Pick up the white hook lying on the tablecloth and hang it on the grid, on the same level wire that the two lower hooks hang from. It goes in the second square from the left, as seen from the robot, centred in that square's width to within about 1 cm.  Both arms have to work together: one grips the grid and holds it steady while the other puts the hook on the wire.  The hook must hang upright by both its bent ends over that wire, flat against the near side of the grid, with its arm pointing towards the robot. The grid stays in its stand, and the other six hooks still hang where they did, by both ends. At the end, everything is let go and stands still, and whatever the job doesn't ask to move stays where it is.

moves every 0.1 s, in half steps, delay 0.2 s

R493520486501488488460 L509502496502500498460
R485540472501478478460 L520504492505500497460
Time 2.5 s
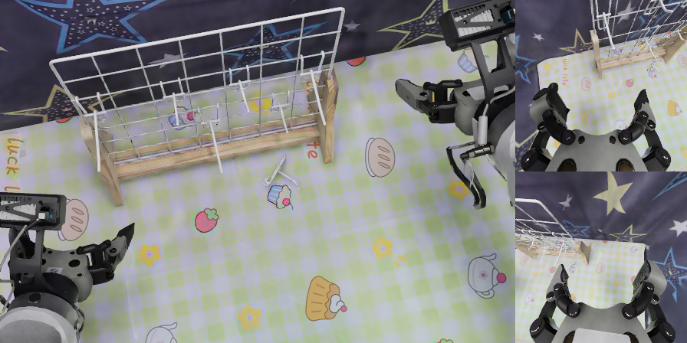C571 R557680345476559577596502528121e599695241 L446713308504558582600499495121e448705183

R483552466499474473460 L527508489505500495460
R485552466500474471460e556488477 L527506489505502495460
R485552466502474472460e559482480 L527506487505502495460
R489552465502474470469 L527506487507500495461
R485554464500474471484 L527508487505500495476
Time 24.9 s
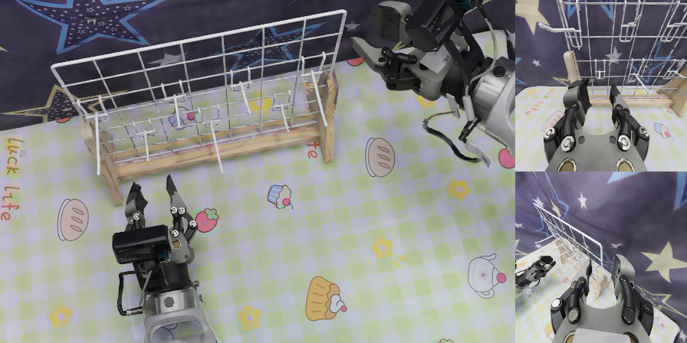C571 R533674355423520560562501579037e625663251 L465727328483491598598498517034e463706189

hold
hold
hold
hold
hold
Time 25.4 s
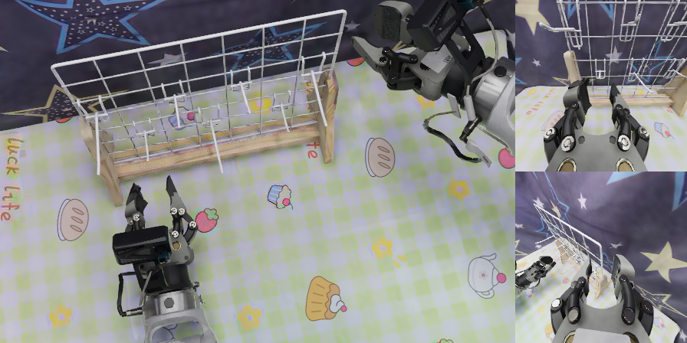C571 R533674355423519560562501579037e625663251 L465727327483491598598498517034e463706189

hold
hold
hold
hold
hold
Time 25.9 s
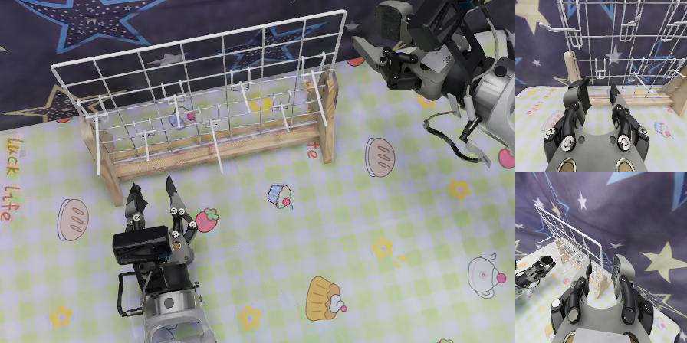C571 R533674355423519560562502579037e625663251 L465727327483491598599498517034e463706189

done
